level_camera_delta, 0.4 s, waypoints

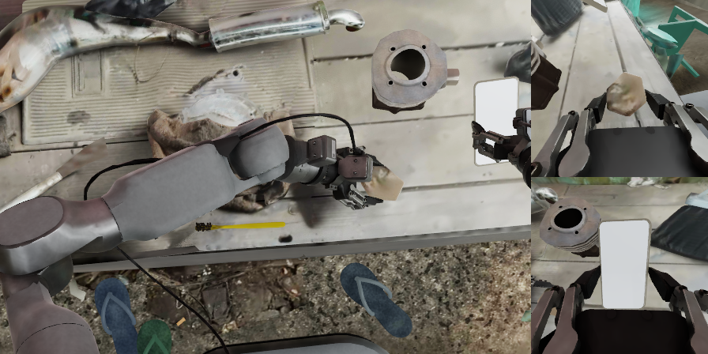R 399 1001 320, -7 76 65, 100 0 10, 81. L 212 1104 234, 74 67 -3, -4 0 -100, 63. Camera 1119, 0 98 22, 100 0 0

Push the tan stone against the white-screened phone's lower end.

R500500500500500500459 L501500500500500500459
